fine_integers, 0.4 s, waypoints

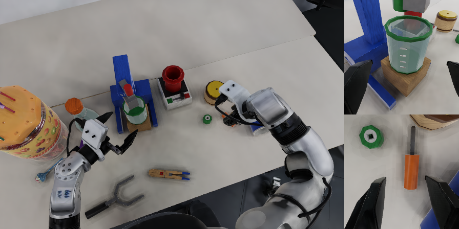R 278 -274 51, 26 14 -95, 37 -93 -3, 42. L 346 29 103, 53 -81 -24, -84 -55 0, 81. Camera 90 -20 680, 37 -14 -92, -35 -94 0
27790,-27403,5133,-29701,-5595,-4417,4163,34559,2905,10253,18415,-9937,14429,8080

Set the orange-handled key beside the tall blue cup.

27371,-28412,4844,-30211,-5228,-3969,4082,34580,2536,10133,18433,-10007,14389,8080
